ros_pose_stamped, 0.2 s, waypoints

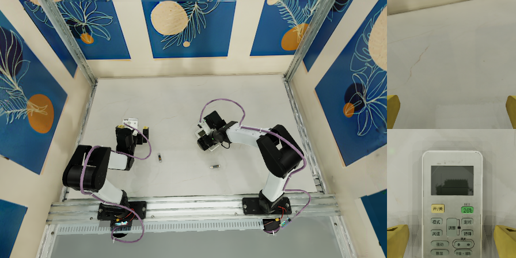R 321 -76 25, 35 26 -90, 61 -79 0, 76. L 374 286 67, 92 4 -40, -2 -99 -15, 93. Camera -176 3 956, 51 -1 -86, -3 -100 -1
right_pose: {position: {x: 0.3207, y: -0.0762, z: 0.0252}, orientation: {x: -0.922, y: -0.315, z: -0.213, w: 0.070}}
right_gripper: {position: 0.0758}
left_pose: {position: {x: 0.3744, y: 0.2857, z: 0.0669}, orientation: {x: -0.834, y: 0.047, z: -0.546, w: 0.057}}
left_gripper: {position: 0.0930}

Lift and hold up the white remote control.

right_pose: {position: {x: 0.3195, y: -0.0781, z: 0.0127}, orientation: {x: -0.922, y: -0.312, z: -0.217, w: 0.072}}
right_gripper: {position: 0.0756}
